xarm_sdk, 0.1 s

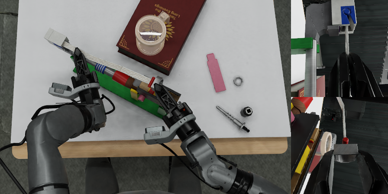R 277 -47 217, 84 50 -19, 12 16 98, 28. L 395 149 155, 97 24 2, -1 -4 100, 2. Camera 125 -11 952, 18 -1 -98, -4 -100 0
right.set_servo_cartesian([276.7, -46.9, 217.1, 100.9, 4.3, 121.6])
right.set_gripper_position(292)
left.set_servo_cartesian([395.2, 148.6, 154.8, 88.7, -2.0, 103.7])
left.set_gripper_position(23)

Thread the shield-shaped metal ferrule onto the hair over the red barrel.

right.set_servo_cartesian([275.4, -45.3, 216.3, 100.9, 4.4, 121.7])
right.set_gripper_position(0)
left.set_servo_cartesian([395.4, 151.4, 154.8, 88.7, -2.2, 103.8])
left.set_gripper_position(0)
